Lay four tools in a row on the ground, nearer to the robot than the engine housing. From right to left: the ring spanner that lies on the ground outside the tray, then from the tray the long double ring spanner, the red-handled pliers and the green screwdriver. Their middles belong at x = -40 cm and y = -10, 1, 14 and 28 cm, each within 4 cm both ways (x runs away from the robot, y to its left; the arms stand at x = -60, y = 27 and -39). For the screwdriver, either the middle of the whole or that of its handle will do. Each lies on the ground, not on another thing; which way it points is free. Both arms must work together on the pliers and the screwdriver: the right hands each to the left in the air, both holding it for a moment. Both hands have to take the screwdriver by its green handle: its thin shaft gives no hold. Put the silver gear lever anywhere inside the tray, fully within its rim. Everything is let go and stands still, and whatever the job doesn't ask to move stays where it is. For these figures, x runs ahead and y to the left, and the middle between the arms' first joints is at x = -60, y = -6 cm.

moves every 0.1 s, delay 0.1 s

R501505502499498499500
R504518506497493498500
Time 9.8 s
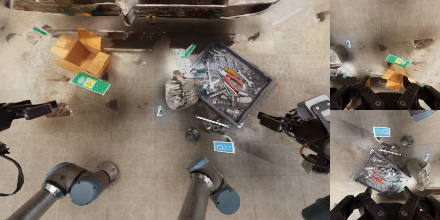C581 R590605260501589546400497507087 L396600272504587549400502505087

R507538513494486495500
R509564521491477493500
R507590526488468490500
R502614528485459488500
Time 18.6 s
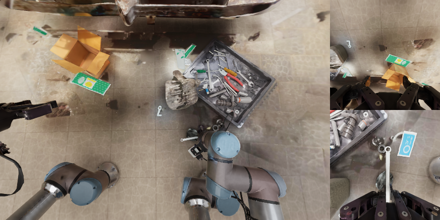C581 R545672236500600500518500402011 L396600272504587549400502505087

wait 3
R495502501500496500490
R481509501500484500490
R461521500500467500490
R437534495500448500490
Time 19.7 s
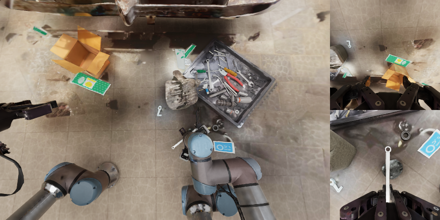C581 R522684233500600500574501432011 L396600272504587549400502505087

R426546454500437499490
R438540453500445499490
R451533458500455499490
R467524469500468499490
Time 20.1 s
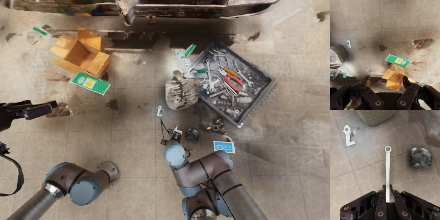C581 R504694222500600500598500478011 L396600272504587549400502505087

R481515479500481500490
R491509488499490500490
R496505494499495500490
R498503497
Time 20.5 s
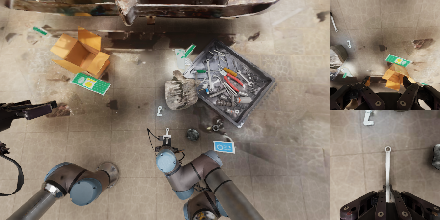C581 R499698218500600500600500494011 L396600272504587549400502505087

R500502498
hold
hold
hold
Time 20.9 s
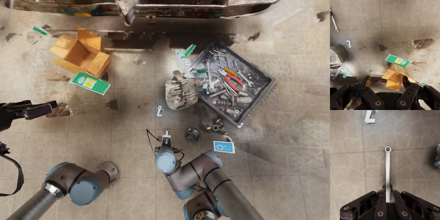C581 R499698217500600500600500495011 L396600272504587549400502505087

R500506500
R500512500
R500514500
R500514499
R500511499500500500516
R500508499500500500516
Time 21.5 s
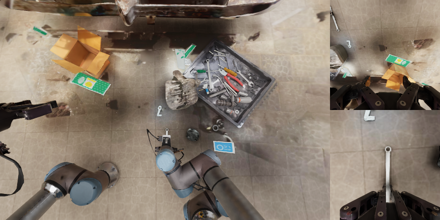C581 R499701217500600500600500495011 L396600272504587549400502505087

R500505499500500500516
R500503500500500500516
R501495500500500500508
R501487500
